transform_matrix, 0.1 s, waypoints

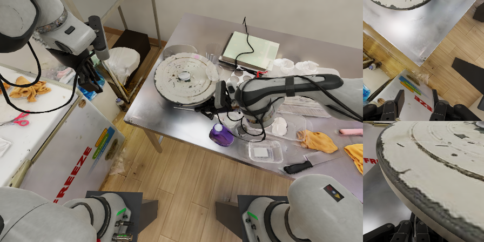R 451 -50 19, 10 82 -57, 99 -13 0, 5. L 388 294 290, 2 1 -100, -93 -36 -2, 47. Camera 74 9 701, 42 2 -91, 3 -100 -1
right matrix: 0.070 0.992 0.105 0.451 0.563 -0.126 0.817 -0.050 0.824 0.002 -0.567 0.019; gripper: 0.005
left matrix: 0.357 -0.934 0.016 0.388 -0.934 -0.357 0.009 0.294 -0.003 -0.018 -1.000 0.290; gripper: 0.047

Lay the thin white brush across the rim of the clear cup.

right matrix: -0.007 1.000 -0.017 0.426 0.574 0.018 0.819 -0.110 0.819 -0.004 -0.574 0.064; gripper: 0.000
left matrix: 0.364 -0.931 0.015 0.388 -0.931 -0.364 0.009 0.294 -0.003 -0.017 -1.000 0.290; gripper: 0.046
